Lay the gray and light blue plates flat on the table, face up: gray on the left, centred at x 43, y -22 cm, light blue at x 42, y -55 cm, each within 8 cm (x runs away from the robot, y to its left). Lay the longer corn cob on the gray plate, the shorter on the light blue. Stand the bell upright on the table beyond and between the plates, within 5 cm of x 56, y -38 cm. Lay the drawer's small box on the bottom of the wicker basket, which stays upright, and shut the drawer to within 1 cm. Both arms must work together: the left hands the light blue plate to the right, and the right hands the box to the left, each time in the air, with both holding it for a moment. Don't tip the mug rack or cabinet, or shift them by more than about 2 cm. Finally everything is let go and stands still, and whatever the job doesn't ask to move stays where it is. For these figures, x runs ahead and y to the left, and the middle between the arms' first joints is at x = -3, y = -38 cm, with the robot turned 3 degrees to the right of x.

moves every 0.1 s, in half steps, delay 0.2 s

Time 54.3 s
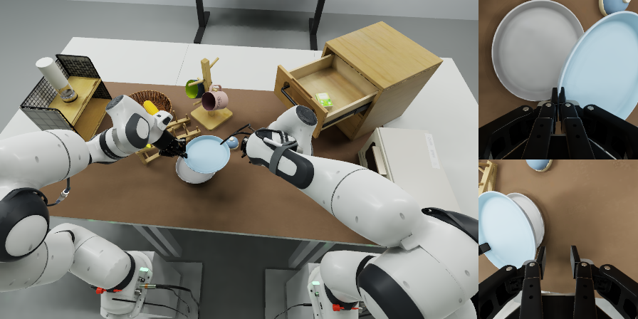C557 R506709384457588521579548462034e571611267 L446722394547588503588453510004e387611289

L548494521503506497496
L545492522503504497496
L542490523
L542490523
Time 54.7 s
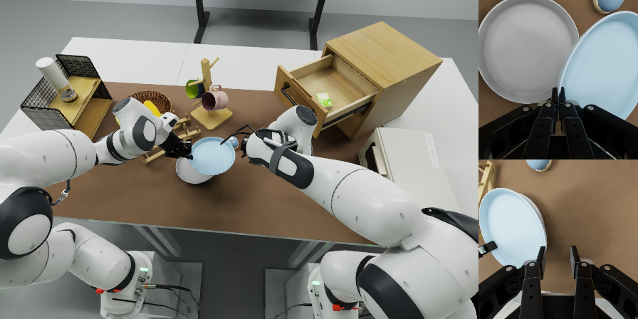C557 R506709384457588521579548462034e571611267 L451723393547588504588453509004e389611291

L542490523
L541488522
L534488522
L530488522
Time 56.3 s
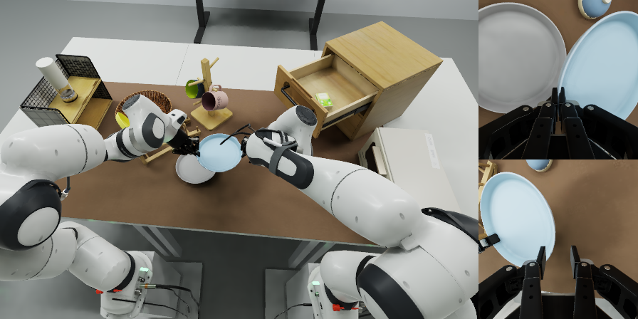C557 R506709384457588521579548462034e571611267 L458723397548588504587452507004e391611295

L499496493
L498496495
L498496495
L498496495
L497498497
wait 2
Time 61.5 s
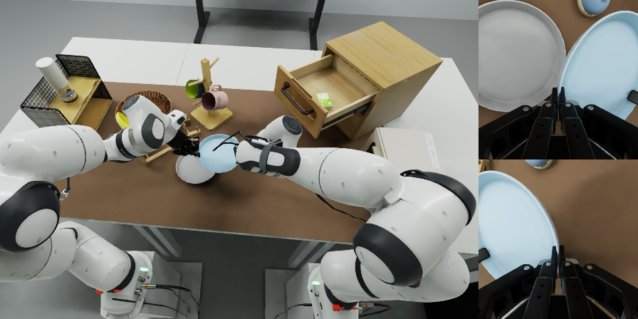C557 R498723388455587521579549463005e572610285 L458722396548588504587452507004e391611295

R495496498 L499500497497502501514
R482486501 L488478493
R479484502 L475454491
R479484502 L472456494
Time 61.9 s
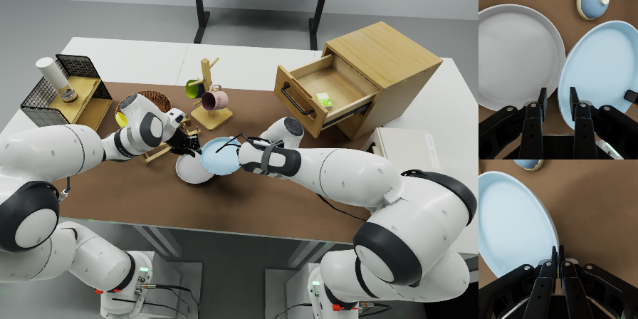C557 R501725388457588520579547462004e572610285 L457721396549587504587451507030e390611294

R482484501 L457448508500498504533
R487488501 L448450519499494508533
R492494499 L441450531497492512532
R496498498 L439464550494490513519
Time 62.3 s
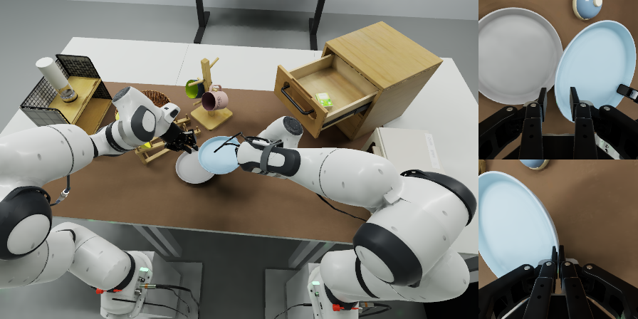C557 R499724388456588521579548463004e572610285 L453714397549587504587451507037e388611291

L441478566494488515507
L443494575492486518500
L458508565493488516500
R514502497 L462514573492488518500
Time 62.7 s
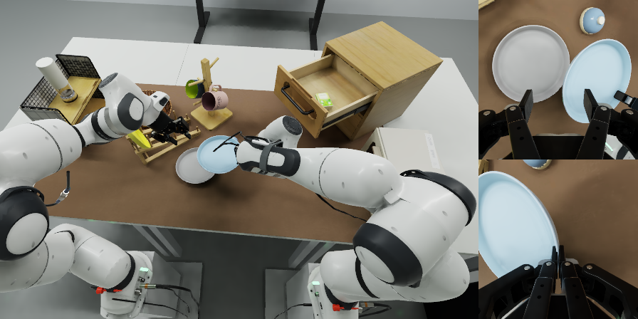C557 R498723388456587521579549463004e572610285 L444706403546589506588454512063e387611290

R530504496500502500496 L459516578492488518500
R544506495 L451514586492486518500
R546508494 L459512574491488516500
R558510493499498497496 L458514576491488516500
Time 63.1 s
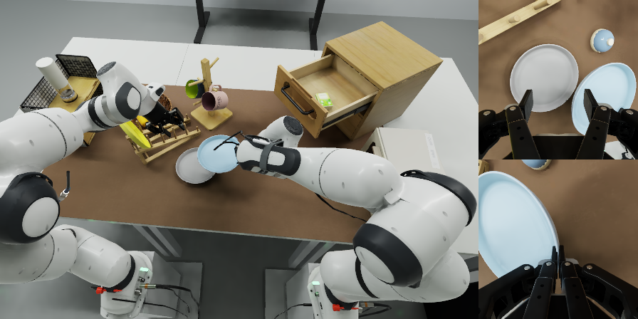C557 R499723388455587521577550461004e572610284 L437705413540591507590459518063e389611296

R566510490499498497496 L457514579492488518500
R575510489 L451514588491486520500
R566510490 L462514573493488516500
R568510488502498496496 L460516576493488516500
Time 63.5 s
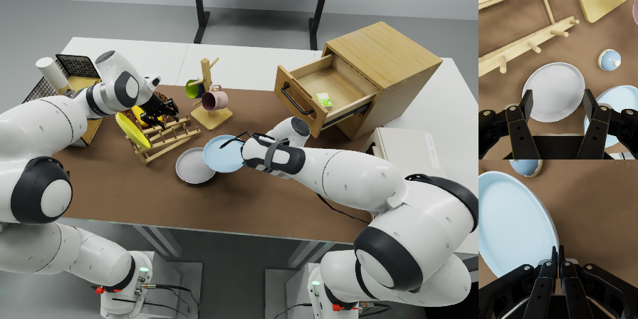C557 R505724388455587522576550459004e572610282 L430704423535594507590465525063e392612303

R573512488 L457520579492488518500
R583512486502498496496 L449520587491486520500
R571512487 L458520576493488516500
R575510487502498496496 L458522580493488516500
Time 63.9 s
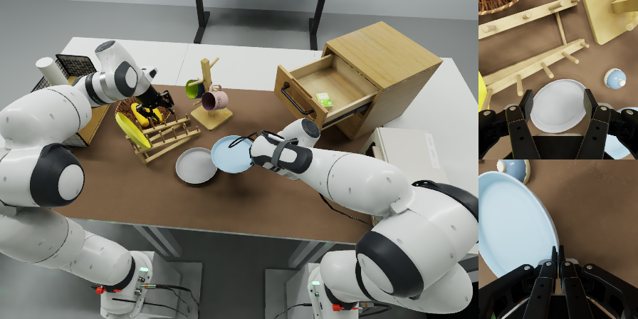C557 R513725388456587522576549458004e573610279 L423704432529596507590471532063e394613312

R576512485 L456524581492488518500
R584512487501498498496 L450524589491486520500
R571512487 L460524576493488516500
R574512486499498497496 L459528578493488516500
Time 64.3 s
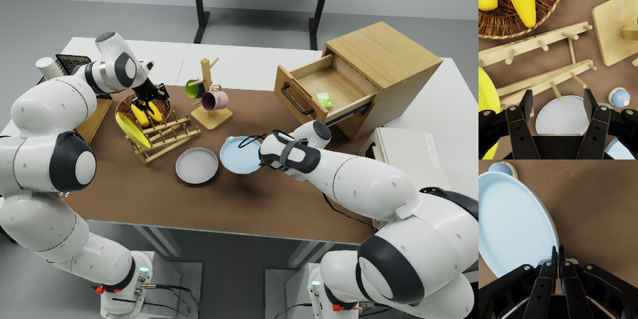C557 R522726388457587523576549457004e574610276 L416704442523597506589477538063e396616321

R574514486 L456532581492488518500
R583514486501498498496 L448532589491486520500
R571514487 L460530576493488516500
R567520486501498498496 L458534580493488516500
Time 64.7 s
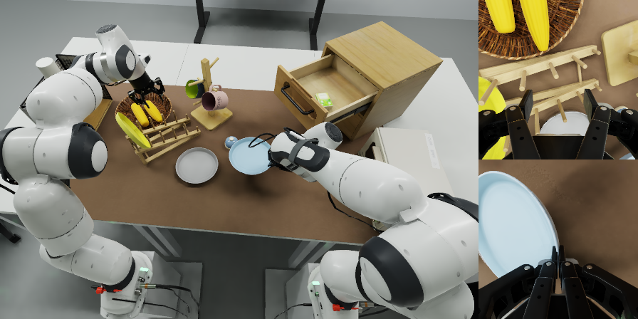C557 R531727387457587524575549456004e574610274 L409705451517598505588483545063e397620330

R566528485 L457536584492488518500
R568536484499498497496 L450536589493486521500
R558532486 L459534578495490517500
R553542488 L463550575495490517500
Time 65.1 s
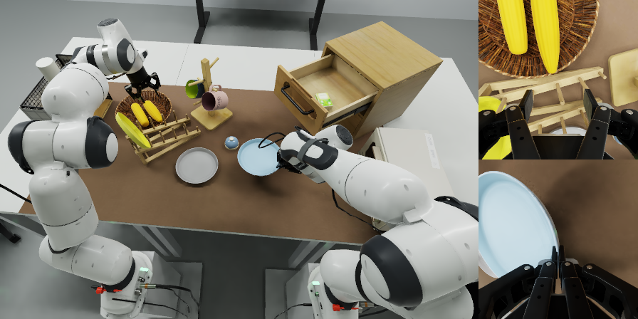C557 R540730387458587525575549455004e575610274 L401707461511599503585489551063e398626340

R548552490 L464566572495490517500
R549560493 L464576572495490517500
R543556497 L474568559494492513500
R534558502 L485570544495496511500
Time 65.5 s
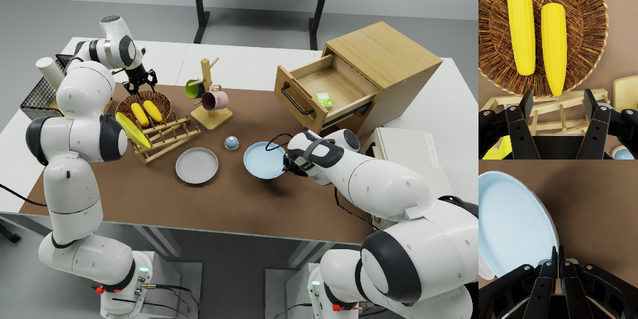C557 R546734385458587524574549454004e576610275 L395711470506600502583494556063e398634349

R525556502502498496496 L496566529499498508500
R521554503 L503564519499498506500
R518552504 L504558515499498506500
R514546502502498495496 L506552516
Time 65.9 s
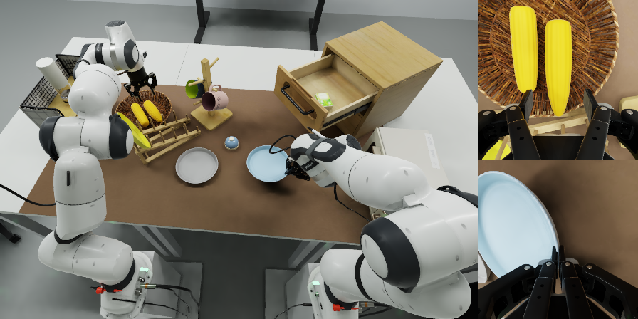C557 R549739385457587524574549454004e577610280 L392719474503600499582498558063e398641356

R512540503502496495496 L506548516
R509536504502496495496 L506546516
R507532503502496495496 L507544514
R507530505504496495496 L508544512
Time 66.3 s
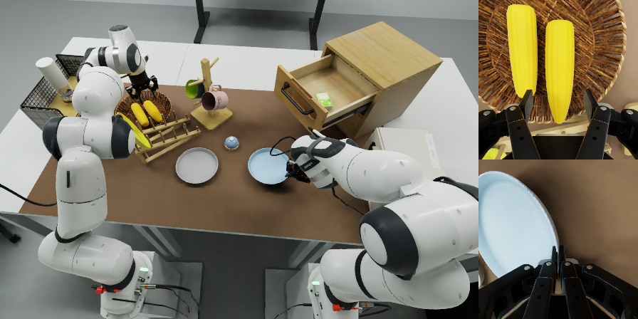C557 R550744384458587524574549453004e578610284 L391724474502600498581499558063e399643357

R507530505504496495496 L508544512
R507526505502496495496 L509540510
R507522505502496496496 L509536508
R506518507502496496496 L509532508
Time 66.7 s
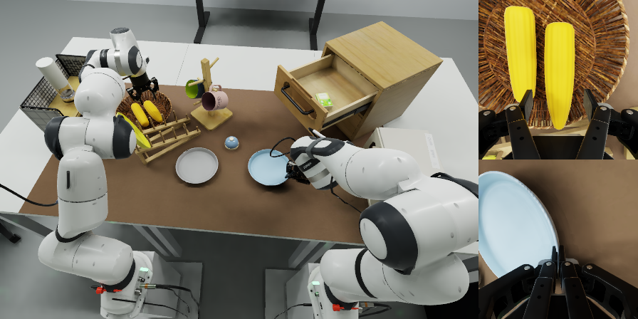C557 R550746384458587524574549453004e578610286 L391727475502600498581500558063e399644358

R506516507502496495496 L510528507
R506516507502496495496 L510526507
R507516505502496495496 L510526507
R505514504 L511524505
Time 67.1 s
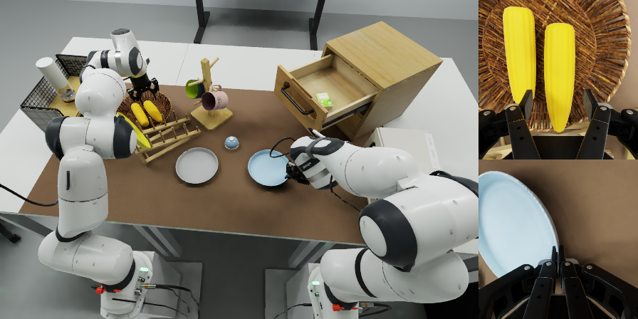C557 R550747384458587524574549453004e578610288 L391728475501600499581500558063e399645358

R503510503 L510518502
R503506503 L506508501
hold
L498496499
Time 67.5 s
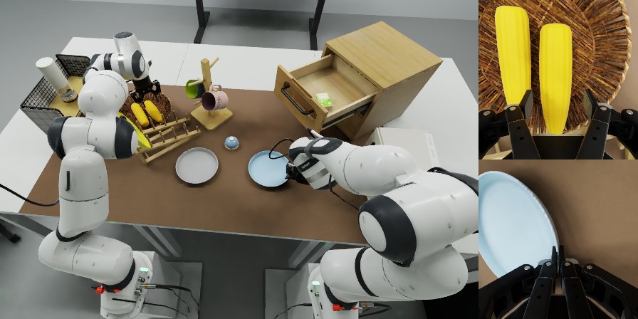C557 R550749385459588524575548455004e578610290 L392731476501600499581500559063e399645359

L496494498
L498494499
L499494497
L499494497
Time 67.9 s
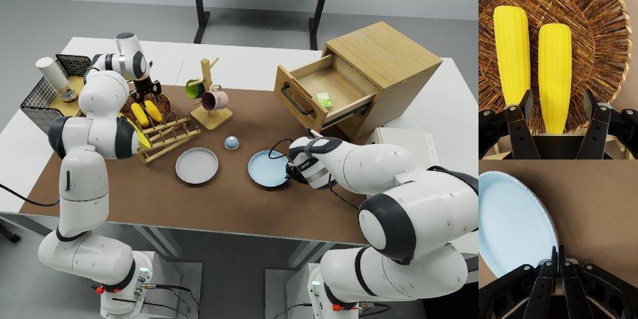C557 R551749385459588524576548455004e578610290 L392731476500600499581500558063e400646359

L499494497
L499496497
hold
hold
hold
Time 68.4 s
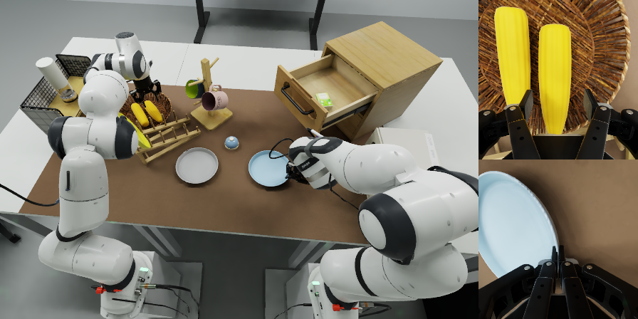C557 R551749385459588524575548455004e579610290 L392731477500600500581500558063e400645359

hold
L499520497
L502540496
L503560499
L504576502
L504580506
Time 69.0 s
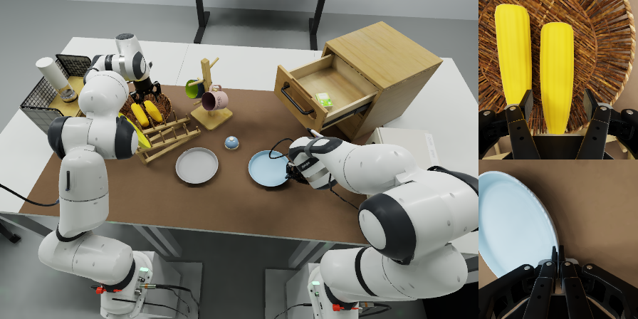C557 R551749385459588524575548455004e579610290 L392733476500600499581501559063e400645359

L503580508
R499498497500500500520 L501558512
R500498496500500500520 L501536512
R500498496500500500520 L501516513
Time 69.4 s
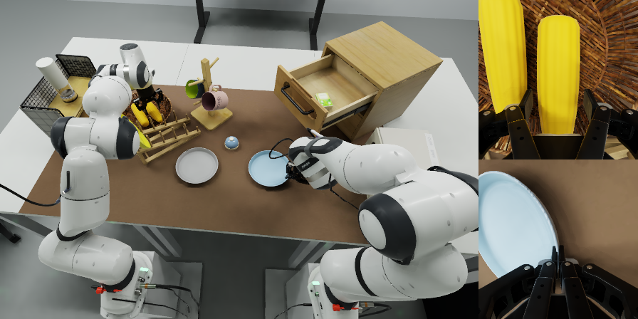C557 R551749385459588524575548455004e579610290 L392743474500600498581501559063e400647360

R502498496500500500508 L503508514
R510478491 L503506512503502497460
R519460487 L501506512503502497460
R526434481500498500540 L502506510503502497460
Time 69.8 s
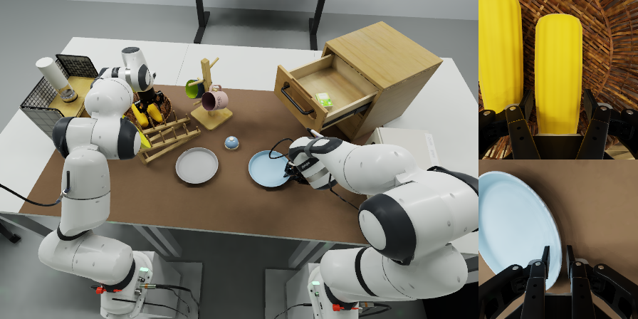C557 R551749385459588525576548455024e578610289 L392746475499600498581501559063e400648360

R530414476500498500540 L503508508501502498460
R525426478498500499540 L504508506501502498460
R528422477499498497529 L504508506501502498460
R528420477498496495516 L505508504501502498460
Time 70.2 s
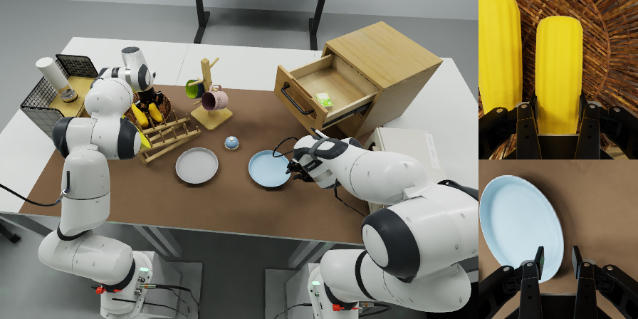C557 R554741385459588525577548457045e578610281 L392745475499600500581501559046e400648360

R526430481498498495500 L503508503
R529416484500496491500 L503478503
R528406486500492489500 L503448503
R530392487501490487500 L502404501
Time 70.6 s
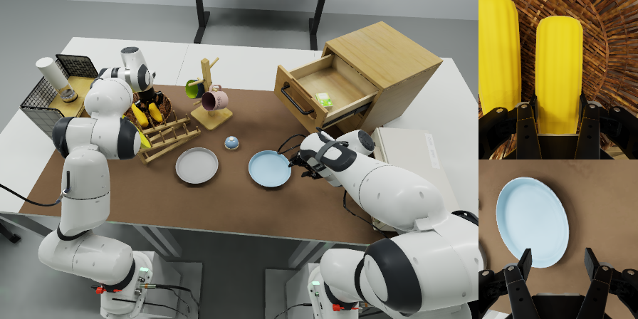C557 R556730383460588525579547460068e576610267 L392745476500600500582500558046e400648360

R529380493504490486500 L501362498
R529374498504490486500 L503334484
R529374498502490486500 L503320469
R522412499500494489500 L497362466497496503490
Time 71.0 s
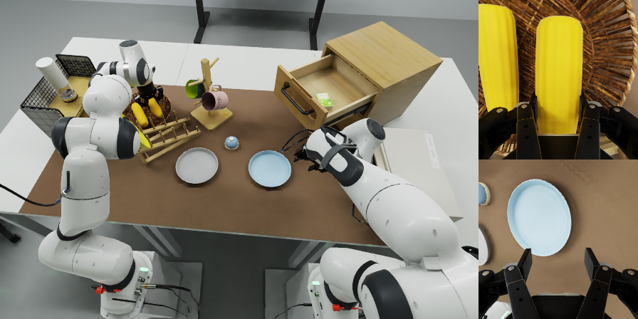C557 R559715381464590526584543467068e573614255 L394736478501600501582498557046e400647360

R525414502500494489500 L516388439498496505490
R527412503499492488500 L533408414496494509490
R529408508499490488500 L548432395495494511490
R529408513499492488500 L555444380497494512490
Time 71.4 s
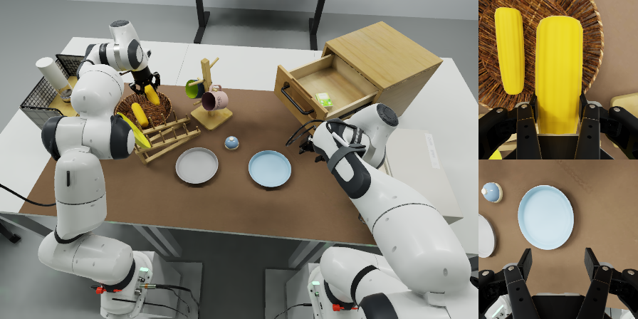C557 R562700381468591527588539474068e571617247 L397717476504600503583495556046e399641355

R529414515499492488500 L548454377498494510490
R523442512498494490500 L523466399500494509490
R524446519498494490500 L517472401500494509490
R528446525497492488500 L517474401502494510490
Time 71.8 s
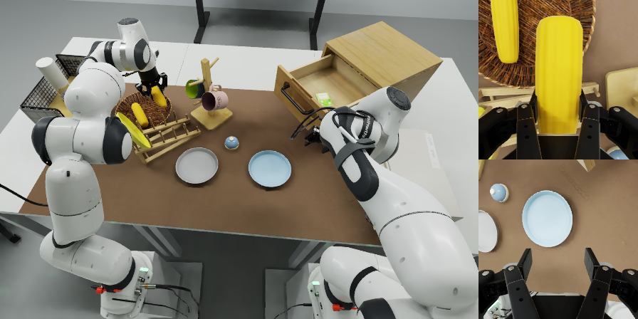C557 R564687382471591528591535480068e570618245 L408711466502600502583497556046e403632346

R531438533497490486500 L529474395502494510490
R528450532498492490500 L521474411503494508490
R529456543498490490500 L525474408503494508490
R534462552496488489500 L524478406503494508490
